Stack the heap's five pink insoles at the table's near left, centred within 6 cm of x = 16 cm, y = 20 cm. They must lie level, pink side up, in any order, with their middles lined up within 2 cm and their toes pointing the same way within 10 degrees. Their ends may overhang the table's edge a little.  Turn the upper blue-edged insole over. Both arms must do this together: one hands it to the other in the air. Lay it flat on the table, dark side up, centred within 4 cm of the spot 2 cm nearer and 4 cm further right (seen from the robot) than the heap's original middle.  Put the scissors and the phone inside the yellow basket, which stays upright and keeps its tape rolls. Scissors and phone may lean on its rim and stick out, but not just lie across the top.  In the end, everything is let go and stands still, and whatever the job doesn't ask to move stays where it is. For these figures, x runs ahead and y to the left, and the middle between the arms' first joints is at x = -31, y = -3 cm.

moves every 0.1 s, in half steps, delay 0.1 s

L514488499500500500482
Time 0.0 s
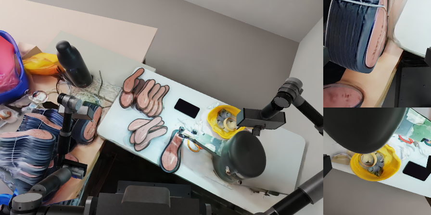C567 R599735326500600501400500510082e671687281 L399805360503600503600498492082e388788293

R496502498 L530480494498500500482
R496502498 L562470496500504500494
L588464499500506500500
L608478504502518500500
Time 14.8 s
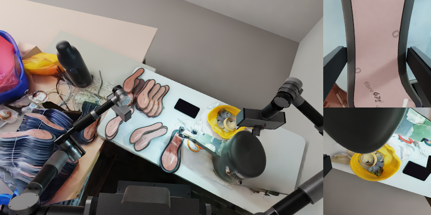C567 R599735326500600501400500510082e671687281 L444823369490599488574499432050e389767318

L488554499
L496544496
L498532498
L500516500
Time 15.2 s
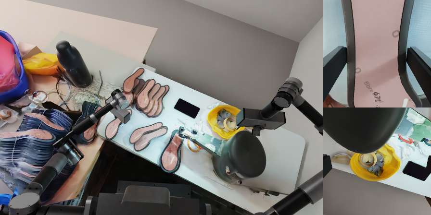C567 R599735326500600501400500510082e671687281 L443832369491599489575500434050e388769315

hold
hold
hold
L500500500500500500515
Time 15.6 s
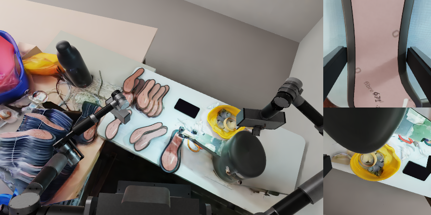C567 R599735326500600501400500510082e671687281 L442833369490599489575500434050e388770315

L500500500500500500515
L500500500500500500505
hold
hold
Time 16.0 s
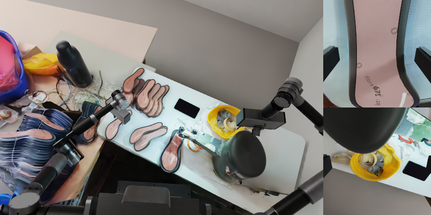C567 R599735326500600501400500510082e671687281 L442833369490599489575500434064e388769316

hold
L500482500
L500464500
L510436499
L520414499
L556420497506510494500
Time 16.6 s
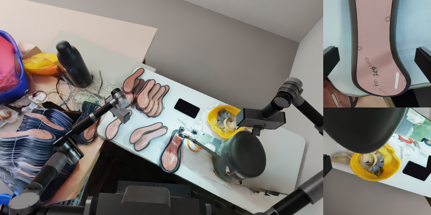C567 R599735326500600501400500510082e670687281 L444821368489599488575500434064e389767317

L588432491509522487500
L607448486511526485500
L613462483511524487500
L617464481509524487500e572500498
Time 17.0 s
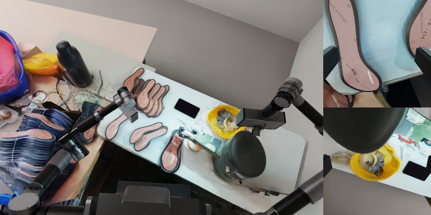C567 R599735326500600501400500510082e670687281 L464810365498600496563499422064e398765320

L615464483509524487500e572498496
L605470482507520488500
L589472487507518490500
L564480490506514492500
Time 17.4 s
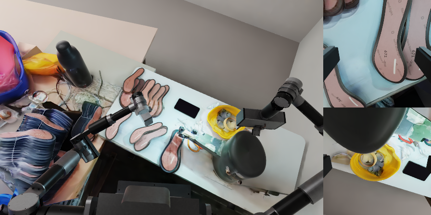C567 R599735326500600501400500510082e670687281 L487803362507600502549499413064e410763320

L542486494504508496500
L520494497
L504498500
hold
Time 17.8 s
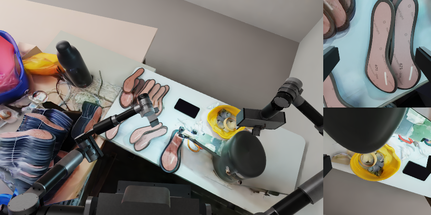C567 R599735326500600501400500510082e670687281 L492801361509600504546499411064e414762320

hold
L494520498492502498500
L490540497484504499500
L480572495470504500500
L474598494458506500500
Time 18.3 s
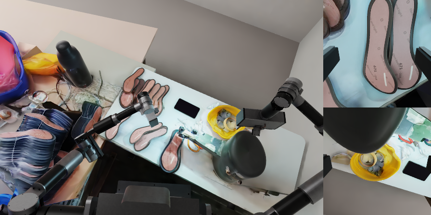C567 R599735326500600501400500510082e670687281 L491809360510599492542488410064e415762320

L472596494458506500500
L476586493464506500500
L488560493476504501500
L496536494488500501500e507482512
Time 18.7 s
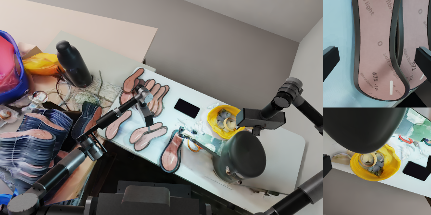C567 R599735326500600501400500510082e670687281 L485829359507593465539465415064e417760321

L500528492e494492508
L494526494
L500524492
L501524490
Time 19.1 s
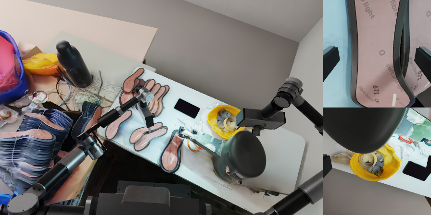C567 R599735326500600501400500510082e671687281 L487833357509593463539463416064e418758321

L500514494
L500504498
hold
hold
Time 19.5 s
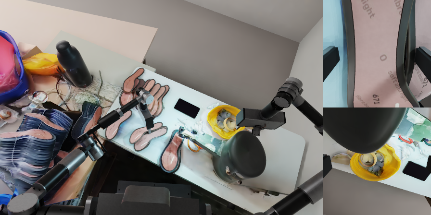C567 R599735326500600501400500510082e671687281 L487835357509593463539463416064e418759321

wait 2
L500500500500500500478
L500500500500500500478
L500500500500500500492
L500500500500500500492
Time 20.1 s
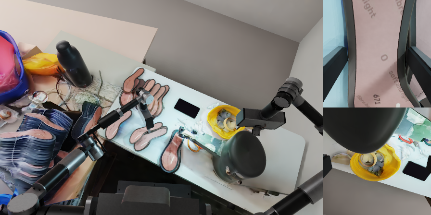C567 R599735326500600501400500510082e671687281 L487835357509593463539463416050e418759321

L500500500500500500493
hold
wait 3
L500482500
L500464500
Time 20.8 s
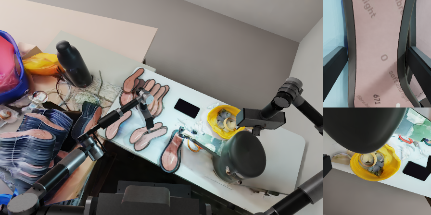C567 R599735326500600501400500510082e671687281 L487834356509593463538463415050e417759321

L488444505502498502490
L475430510504496504490
L439452522513484511490
L408478530519472519490
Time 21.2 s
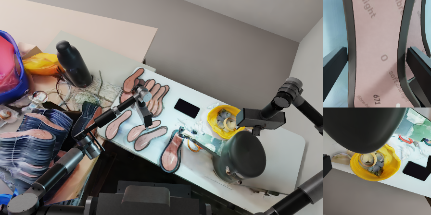C567 R599735326500600501400500510082e671687281 L481821359507595469545469416050e410760322

L392492532519470519490
L384498535519470521490
L386502533519472521490
L394502530517474519490
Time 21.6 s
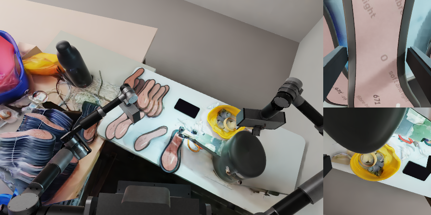C567 R599735326500600501400500510082e671687281 L457820366498599483566489426050e395763321

L419514523513478515490
L445524515509486510490
L470538506504494504490
L494548500e505524482
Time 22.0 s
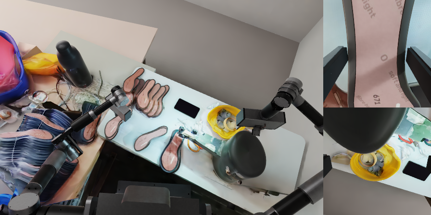C567 R599735326500600501400500510082e671687281 L444825370491599490575500434050e387766318

L498540496e511520485
L502530496
L500514498
hold
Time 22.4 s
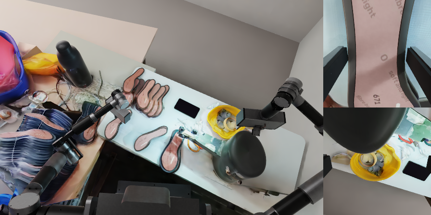C567 R599735326500600501400500510082e671687281 L443832370491599490575500434050e387768316

hold
hold
L500500500500500500515
L500500500500500500515
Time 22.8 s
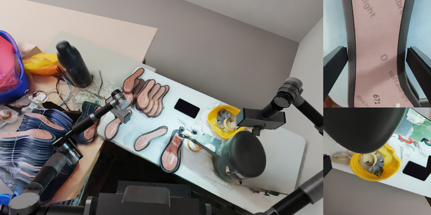C567 R599735326500600501400500510082e671687281 L443832370491599490575500434059e387769316

L500500500500500500505
hold
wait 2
L500484500
L500466500
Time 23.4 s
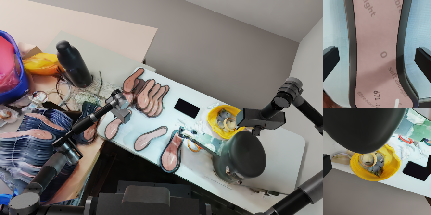C567 R599735326500600501400500510082e671687281 L443831369490599490575500434064e387768317

L508440500
L516420499
L547424489504508496500
L581434477508516492500
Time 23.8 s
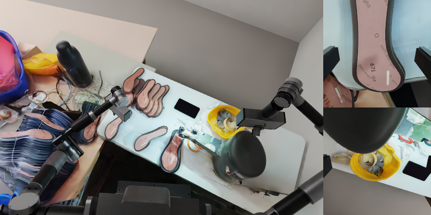C567 R599735326500600501400500510082e671687281 L447817368491599490574500432064e390766319

L600452468507520490500
L606468468507520490500
L608474466509518489500e569514488
L608474464509518487500e571514484
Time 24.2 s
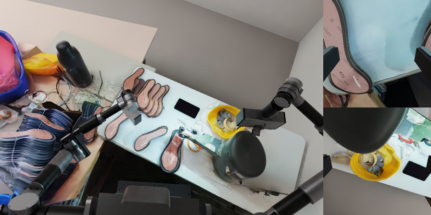C567 R599735326500600501400500510082e671687281 L469808362498600498563500423064e400765319

L612474459505520488500
L608474464507520490500
L598476468508518492500
L582480471506516492500
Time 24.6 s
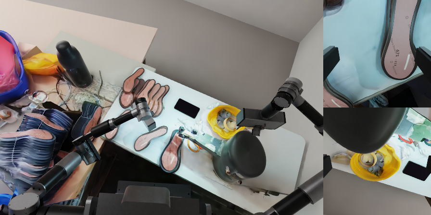C567 R599735326500600501400500510082e671687281 L491803354506600502552499414064e413766318

L557486481504510494500
L537490488504506498500e529502490
L520494495e519504491
L508498498
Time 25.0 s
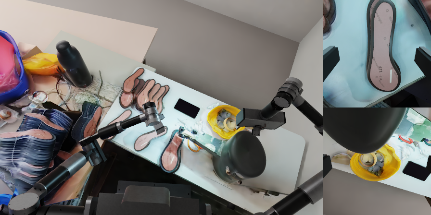C567 R599735326500600501400500510082e671687281 L501800351510599506546500411064e420765317

hold
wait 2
L494518496496500502500
L488538493494500506500
L477572487493502514500
